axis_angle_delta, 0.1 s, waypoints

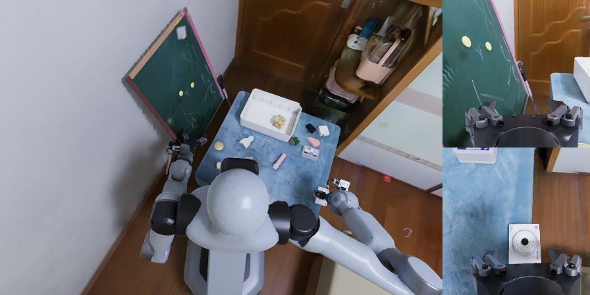R 243 -482 33, 37 -10 -92, -26 -96 0, 85. L 539 202 125, 95 -16 -28, -16 -99 0, 90. Camera -164 29 1289, 46 3 -89, 7 -100 1

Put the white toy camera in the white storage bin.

right position: 0.2 -0.3 -1.2; rotation: -0.60 0.22 -0.77 0.3; gripper: 8.5
